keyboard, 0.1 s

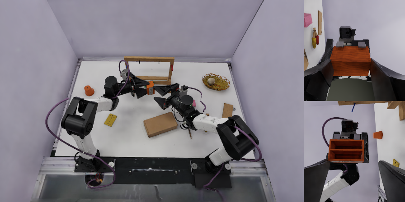R 33 765 486, -64 9 76, 3 100 -9, 87. L -20 755 517, 93 1 36, -3 -99 10, 64. Camera 974, 1 87 50, 100 -1 0

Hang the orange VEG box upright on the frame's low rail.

R> d2 s3 L> x14
